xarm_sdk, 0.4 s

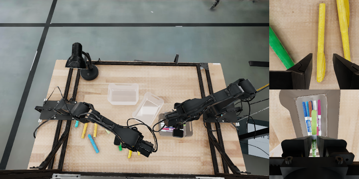R -93 -196 120, 0 7 -100, -99 14 1, 9. L -204 43 49, 1 1 -100, -17 -99 -1, 25. Camera -321 27 1023, 43 0 -90, 2 -100 1
right.set_servo_cartesian([-92.6, -196.3, 119.6, 179.4, 3.9, -98.0])
right.set_gripper_position(99)
left.set_servo_cartesian([-203.9, 43.0, 49.1, -179.5, -0.7, -9.6])
left.set_gripper_position(266)

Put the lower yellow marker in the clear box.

right.set_servo_cartesian([-92.0, -210.4, 116.7, 179.9, -0.3, -91.7])
right.set_gripper_position(0)
left.set_servo_cartesian([-203.8, 43.2, 49.2, -179.4, -0.7, -9.6])
left.set_gripper_position(268)
